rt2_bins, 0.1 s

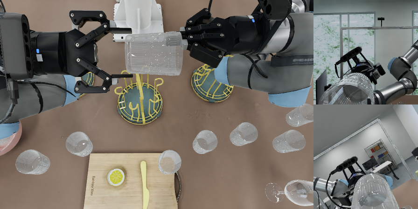R 597 -28 514, 1 100 0, 85 -1 -52, 77. L 565 52 517, 5 -100 0, -100 -5 0, 7. Camera 834 -16 815, -40 9 -91, 7 100 7

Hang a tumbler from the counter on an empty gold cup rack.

0 128 128 128 128 128 128 151 128 128 128 128 128 128 255
